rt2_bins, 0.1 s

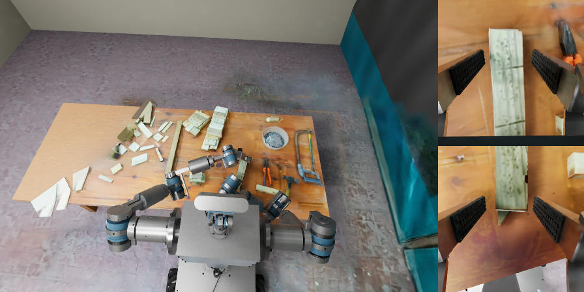R 320 -81 49, 36 -19 -91, -25 -96 11, 65. L 533 -135 50, 29 -33 -90, -25 -93 26, 66. Camera -159 -1 1385, 51 2 -86, 6 -100 1

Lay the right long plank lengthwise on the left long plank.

0 128 128 132 128 128 128 74 126 128 132 128 128 128 75
